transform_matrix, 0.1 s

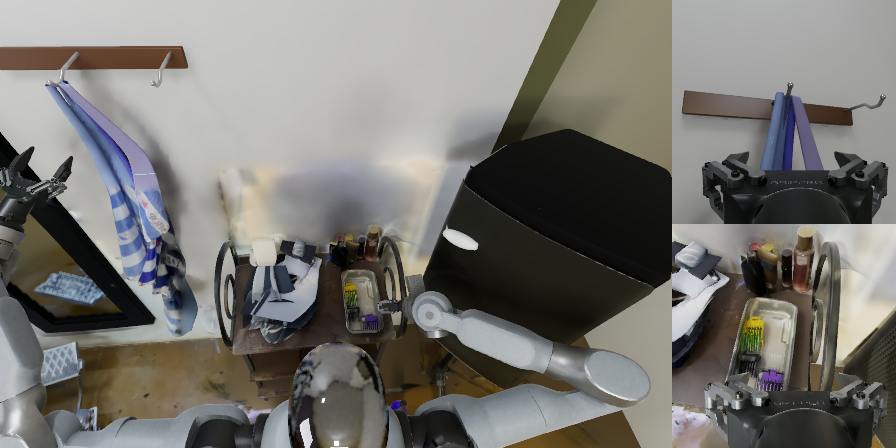R 410 -212 228, 53 10 -84, 18 -98 -1, 102. L 521 616 741, 90 -29 34, -31 -95 0, 101. Camera -112 21 1235, 65 -4 -76, -3 -100 3
right matrix: 0.829 0.177 0.530 0.410 0.143 -0.984 0.104 -0.212 0.540 -0.011 -0.841 0.228; gripper: 0.102
left matrix: -0.323 -0.306 0.896 0.521 0.099 -0.952 -0.289 0.616 0.941 -0.004 0.338 0.741; gripper: 0.101

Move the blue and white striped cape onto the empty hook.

left matrix: -0.329 -0.307 0.893 0.517 0.101 -0.952 -0.290 0.616 0.939 -0.005 0.345 0.742; gripper: 0.102
